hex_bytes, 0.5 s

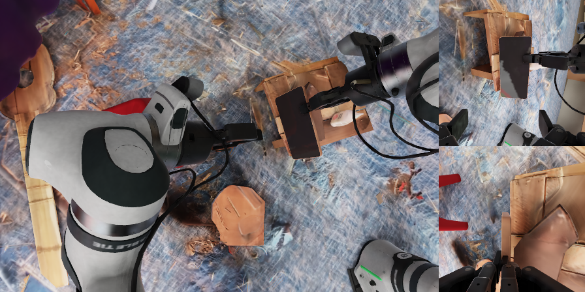R 290 565 141, -46 87 -15, 84 49 23, 6. L 123 504 54, 84 54 9, 52 -84 15, 89. Camera 772, 14 99 8, 99 -14 0

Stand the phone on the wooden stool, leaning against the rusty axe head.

7FA82F87A800800800FFE800800800800800800000
